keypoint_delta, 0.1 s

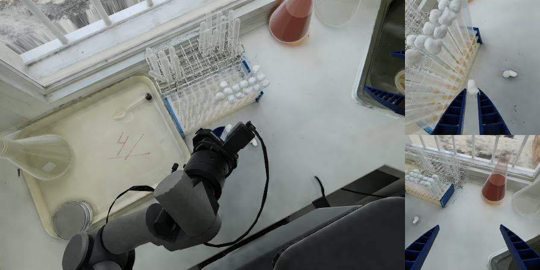R 401 516 237, -62 57 54, 66 0 75, 102. L 59 648 128, 30 72 63, 75 22 -62, 17. Camera 751, 0 98 19, 100 0 0

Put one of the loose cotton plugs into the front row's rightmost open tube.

L503450515475499516502500498
